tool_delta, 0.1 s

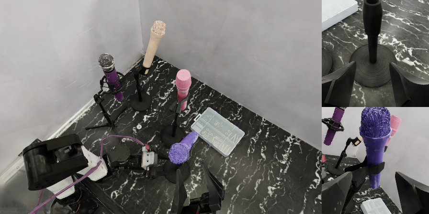R 83 533 101, -37 -39 84, 85 -50 15, 70. L 26 773 170, 99 13 -1, -1 -1 -100, 53. Camera 853, 0 87 49, 100 0 0

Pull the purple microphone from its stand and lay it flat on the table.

R501501521500500500499 L498499515500499500499
